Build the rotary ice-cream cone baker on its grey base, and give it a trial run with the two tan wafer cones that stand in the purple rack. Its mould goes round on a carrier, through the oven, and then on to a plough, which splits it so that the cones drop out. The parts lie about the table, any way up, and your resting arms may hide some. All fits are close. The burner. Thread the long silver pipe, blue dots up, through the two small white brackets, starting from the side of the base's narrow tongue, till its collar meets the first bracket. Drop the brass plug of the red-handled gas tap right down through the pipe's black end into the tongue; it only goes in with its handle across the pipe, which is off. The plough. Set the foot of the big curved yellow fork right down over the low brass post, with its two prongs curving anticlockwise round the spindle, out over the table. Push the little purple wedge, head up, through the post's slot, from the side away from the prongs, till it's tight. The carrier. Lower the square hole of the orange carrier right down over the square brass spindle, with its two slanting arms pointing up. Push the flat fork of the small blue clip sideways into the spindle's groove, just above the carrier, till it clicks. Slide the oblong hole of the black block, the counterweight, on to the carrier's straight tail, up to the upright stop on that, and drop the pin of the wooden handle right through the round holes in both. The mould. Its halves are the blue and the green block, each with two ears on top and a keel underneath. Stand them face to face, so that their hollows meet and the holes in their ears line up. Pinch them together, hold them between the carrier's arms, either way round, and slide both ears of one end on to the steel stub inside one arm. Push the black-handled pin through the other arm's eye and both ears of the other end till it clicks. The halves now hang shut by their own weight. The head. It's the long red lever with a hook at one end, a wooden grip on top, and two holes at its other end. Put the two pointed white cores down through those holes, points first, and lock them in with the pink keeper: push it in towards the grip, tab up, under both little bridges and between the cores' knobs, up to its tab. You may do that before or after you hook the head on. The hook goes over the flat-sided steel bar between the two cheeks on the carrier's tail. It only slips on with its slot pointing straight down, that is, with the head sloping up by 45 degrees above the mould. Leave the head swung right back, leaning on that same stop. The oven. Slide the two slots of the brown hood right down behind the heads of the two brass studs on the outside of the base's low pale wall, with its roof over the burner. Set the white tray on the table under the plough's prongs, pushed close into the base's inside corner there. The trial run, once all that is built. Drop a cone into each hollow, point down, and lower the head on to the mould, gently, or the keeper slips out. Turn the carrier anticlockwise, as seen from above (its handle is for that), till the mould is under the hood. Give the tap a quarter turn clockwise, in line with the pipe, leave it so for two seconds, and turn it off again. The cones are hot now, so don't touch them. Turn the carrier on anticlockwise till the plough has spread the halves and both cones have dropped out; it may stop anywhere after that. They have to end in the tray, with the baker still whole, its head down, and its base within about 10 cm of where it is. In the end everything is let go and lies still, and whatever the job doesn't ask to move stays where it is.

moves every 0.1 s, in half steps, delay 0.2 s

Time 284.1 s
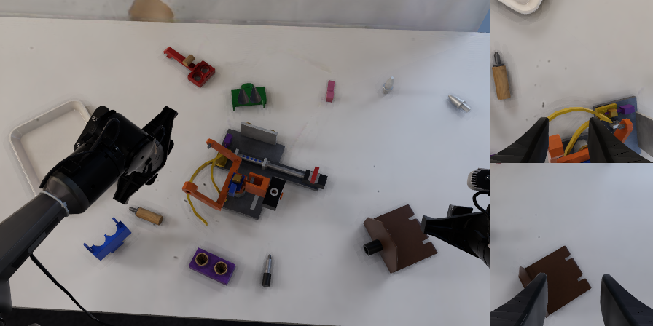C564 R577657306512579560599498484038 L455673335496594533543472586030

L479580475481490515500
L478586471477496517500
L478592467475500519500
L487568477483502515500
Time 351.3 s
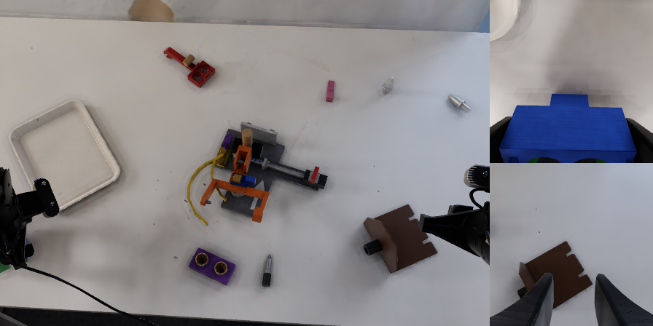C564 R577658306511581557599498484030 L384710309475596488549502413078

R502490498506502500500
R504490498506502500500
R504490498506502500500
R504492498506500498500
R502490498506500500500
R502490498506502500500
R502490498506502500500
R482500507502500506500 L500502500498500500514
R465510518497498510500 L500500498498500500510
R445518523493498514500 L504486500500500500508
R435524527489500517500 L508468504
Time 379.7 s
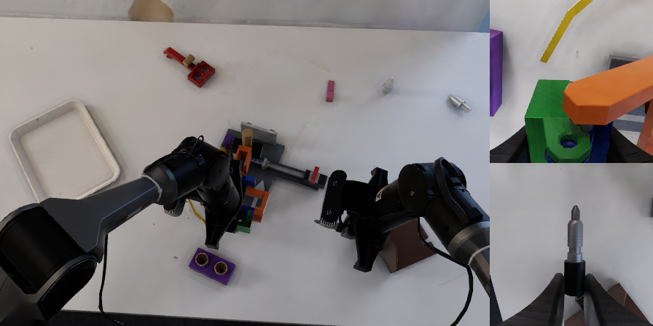C564 R538682307475597505527502596014 L489703319517598493524503597040

L501506510
L502506508
L500506506
L500506506
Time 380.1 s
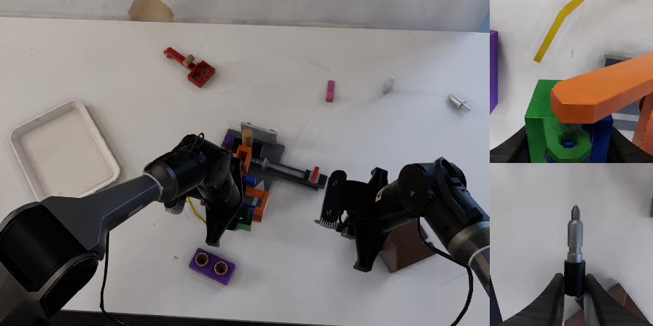C564 R538682307475597505527502596014 L489703319517598493524503597040

L500506506
L500506506
L500506506
L500506506
L500504506
L502502506
L502500504
hold
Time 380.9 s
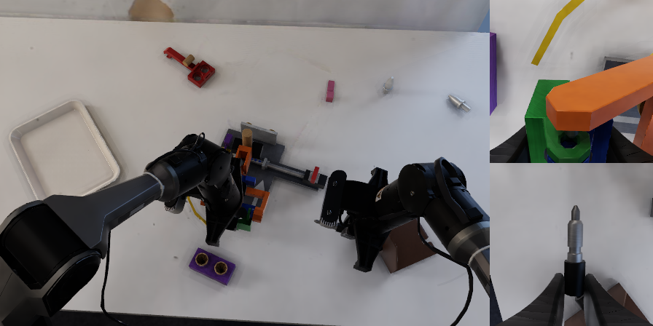C564 R538682307475597505527502596014 L489703320517598493525503597040

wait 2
L498500502
L496500502
L492500502
L492500500
L490500501
L490500499500498502490
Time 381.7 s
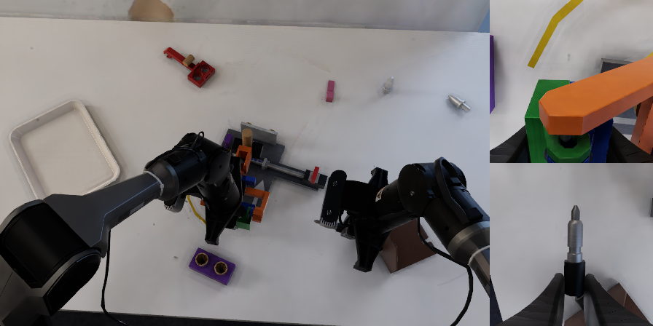C564 R538682307475597505527502596014 L489703320517598493525503597040

L488500499
L486500499
L488500499
L488500499
L488500499
L490500499
L490498499
L490498499
L490498499
L490498499
L490498499
L492500500
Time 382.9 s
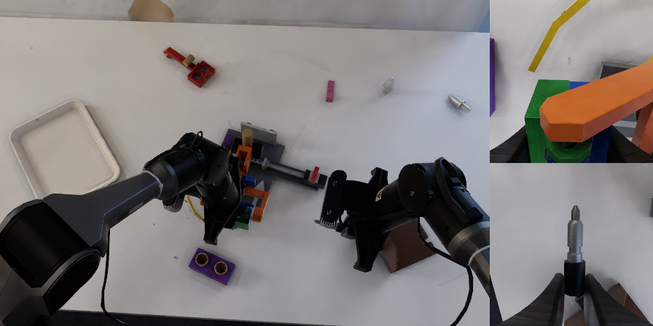C564 R538682307475597505527502596014 L488703320516598493524503597040

L496500500
hold
L502498498
hold
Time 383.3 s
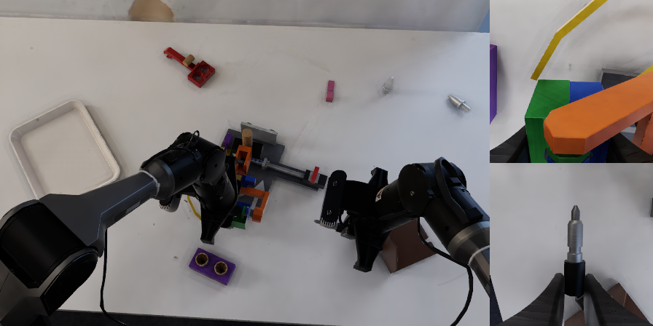C564 R539682307475597505527502596014 L487704321516599493524503597040

L504498498
L504498498
L504500498
L504498498
L504498498
L504498498
R506508496500502494490 L504498498
R512516493499504486490 L504498498
R524528491501508474490
R530534494506512464490
R534536502512514459490
R534532508518514459490
R529526516526512463490
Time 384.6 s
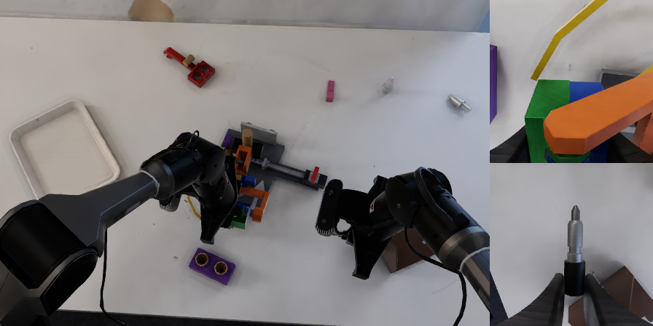C564 R543687304493600506533497595014 L487703321516599493524503597040

R523522523530510464490
R512514529536506470490
R504508534541502474490
R488502537545496482490
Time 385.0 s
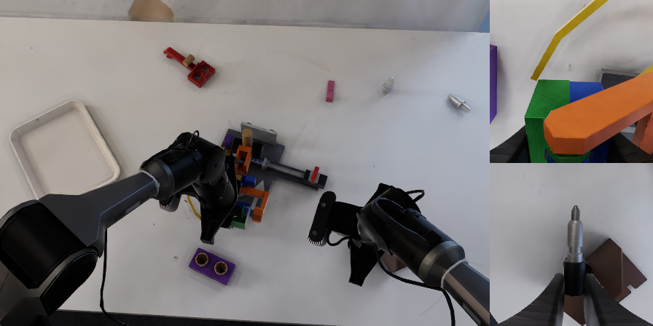C564 R547691306514597520535476591014 L487703321516599493524503597040

R474498539547492487490
R456494536548486497490
R444492533546484504490
R431492522543478510490
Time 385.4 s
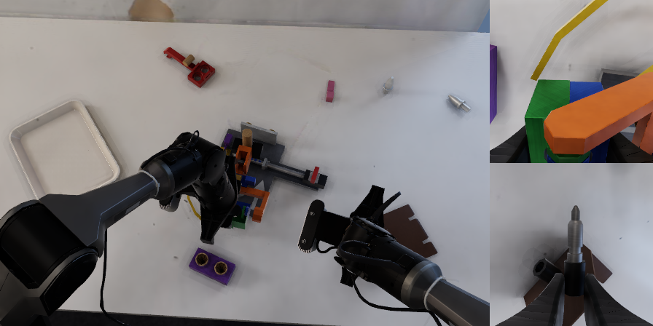C564 R545691311522587544529451583014 L487703321516599493524503597040

R421492514539476514490
R416494502531472518490
R422496496525474519490
R432498494519476517490
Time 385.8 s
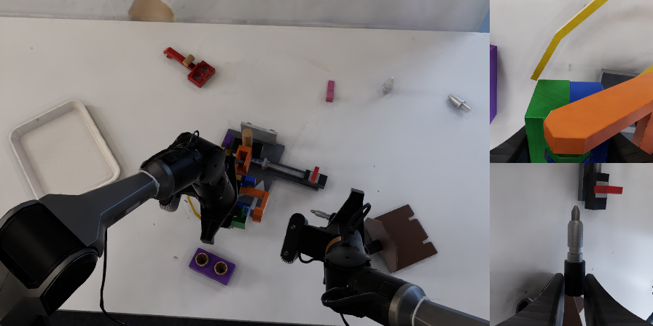C564 R534690313511576564522436573014 L487703321516599493524503597040

R444498493513482513490
R454500492509486512490
R462502492506488508490
R470504494504490506490
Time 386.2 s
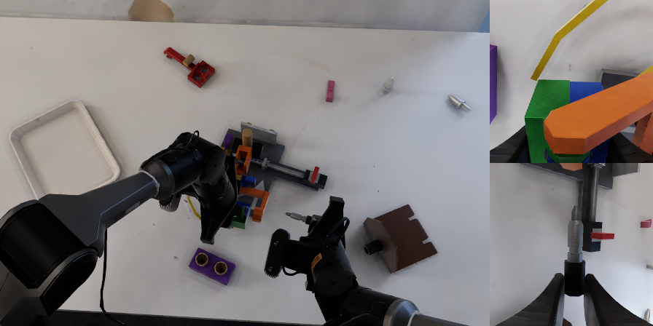C564 R525690312497571570521432570014 L487703321516599493524503597040

R476506497502494504490
R476508499
R476508501
R476504503
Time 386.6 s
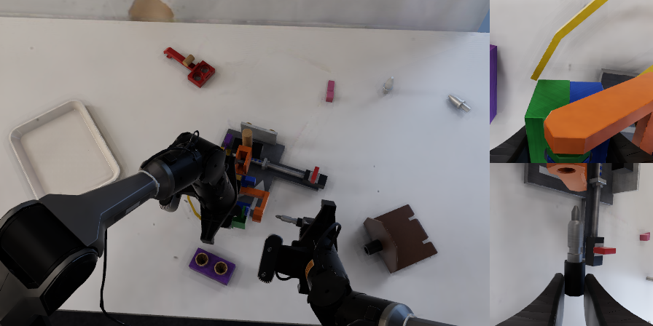C564 R522691312494570571520431570014 L487703321516599493524503597040

R474500505
R474500505
R476498503
R480496503
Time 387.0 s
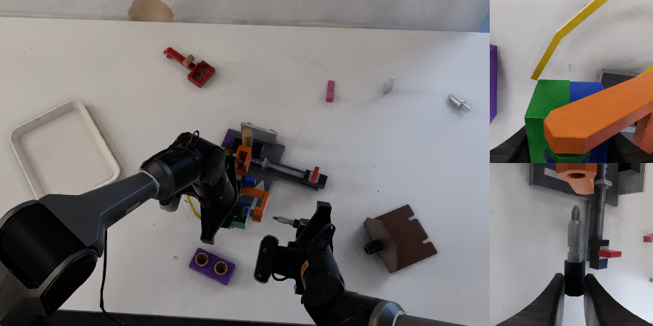C564 R521693312495571571520431570014 L487703321516599493524503597040

R482494503
R484494503
R486494501
R486496501
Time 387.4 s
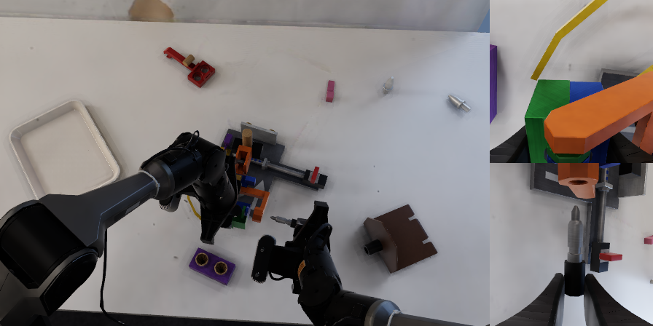C564 R520693312494570571520431570014 L487703321516599493524503597040

R486496501
R486494501
R486496501
R486496503
R486494503
R486496503
R486496503
R486496503
R486494503
R486494503
R488496501
R490496501
R490496501
R490496501
R488494501
R486492503504496500490
R490494503
R494496502
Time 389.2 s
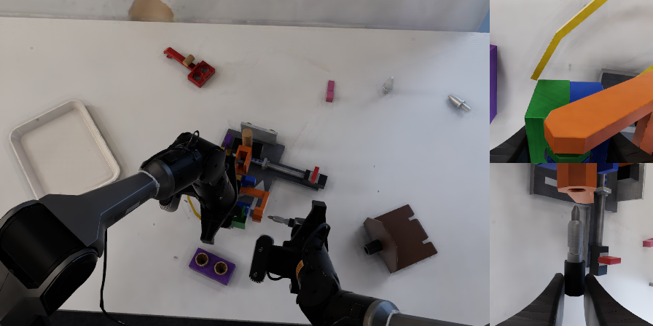C564 R518692312493570571520431570014 L487703321516599493524503597040

R496496502
R496498502
hold
hold
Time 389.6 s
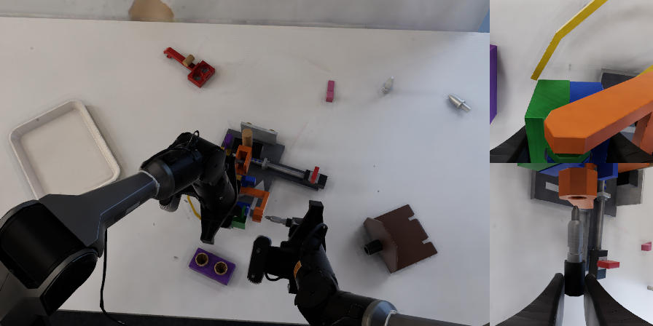C564 R518692312492570571519431570014 L487703321516599493524503597040

R500496502
hold
hold
hold
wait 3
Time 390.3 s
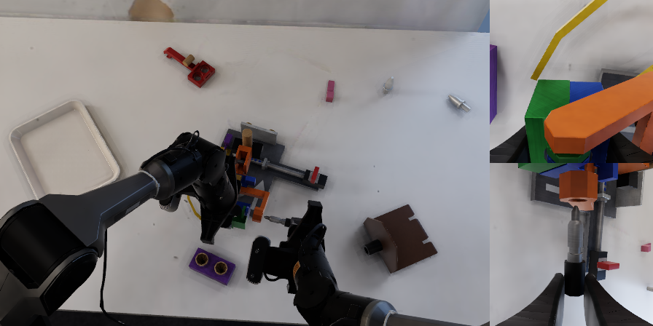C564 R517692312492569572519430569014 L487703321516599493524503597040

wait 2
R496500502
R492498502
R490498503498500500490
R490500503
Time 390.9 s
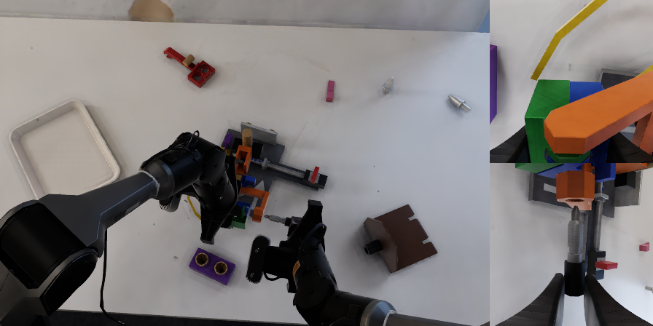C564 R517691313492569572519430569014 L487703321516599493524503597040

R490502503
R490504503
R494502502
hold
